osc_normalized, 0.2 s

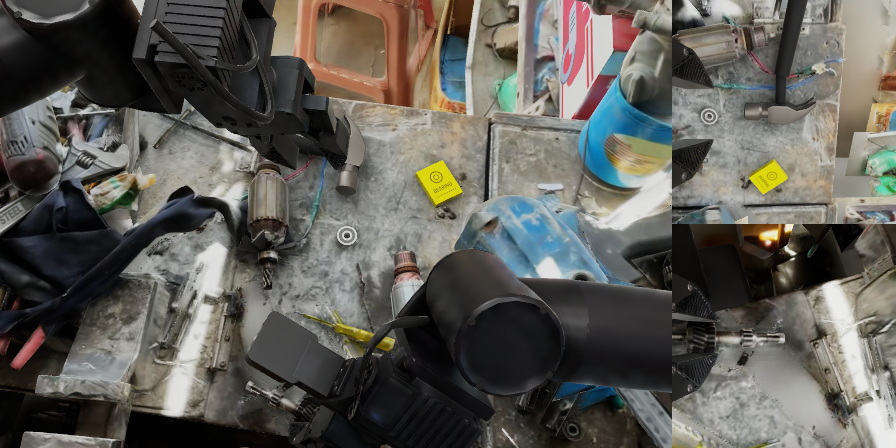R 189 50 25, -4 36 -93, 95 -28 -15, 29. L 455 92 149, 12 -28 -95, 2 -96 28, 46. Camera 155 12 725, 36 7 -93, 18 -98 0

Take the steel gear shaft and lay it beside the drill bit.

[0.070, -0.024, 0.143, 0.018, -0.004, -0.145, 1.00, -0.036, -0.045, 0.010, 0.000, 0.000, 0.000, 0.11]
